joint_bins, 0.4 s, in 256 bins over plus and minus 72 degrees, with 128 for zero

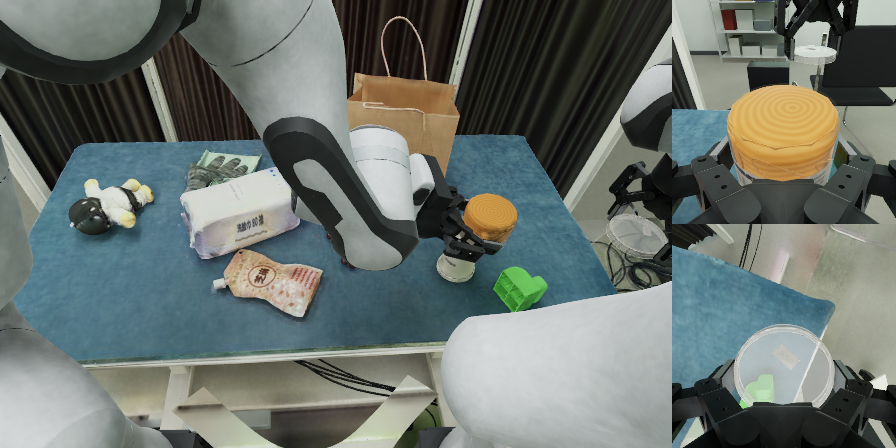R joints -7 -18 -36 -153 -16 136 -8, 301 -520 184, 0 0 -100, -92 -39 0, 81. L joints -31 18 -19 -133 -133 138 116, 332 -288 167, 10 -93 -35, -99 -11 0, 82. Camera -132 -22 692, 67 -3 -75, -2 -100 2

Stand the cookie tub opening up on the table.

133 148 121 126 142 147 118 210 128 128 128 128 128 128 128 210
